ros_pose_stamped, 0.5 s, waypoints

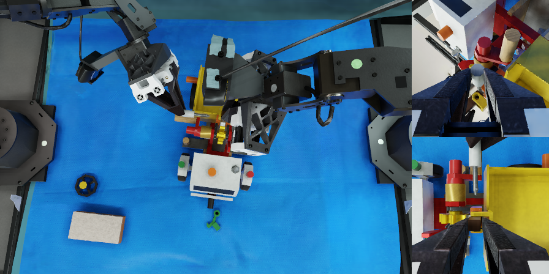R 15 -20 191, 8 49 -87, 99 -12 2, 12. L 32 68 165, -65 -42 -63, 71 -6 -70, 11. Camera -136 20 657, 23 -1 -97, 1 -100 1
right_pose: {position: {x: 0.0154, y: -0.0200, z: 0.1912}, orientation: {x: -0.722, y: -0.643, z: -0.197, w: 0.162}}
right_gripper: {position: 0.0116}
left_pose: {position: {x: 0.0322, y: 0.0679, z: 0.1655}, orientation: {x: -0.599, y: -0.674, z: 0.416, w: 0.115}}
left_gripper: {position: 0.0109}

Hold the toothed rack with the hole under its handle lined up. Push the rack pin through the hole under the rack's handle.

right_pose: {position: {x: 0.0155, y: -0.0200, z: 0.1904}, orientation: {x: -0.722, y: -0.643, z: -0.198, w: 0.163}}
right_gripper: {position: 0.0000}
left_pose: {position: {x: 0.0298, y: 0.0636, z: 0.1676}, orientation: {x: -0.599, y: -0.672, z: 0.420, w: 0.116}}
left_gripper: {position: 0.0000}
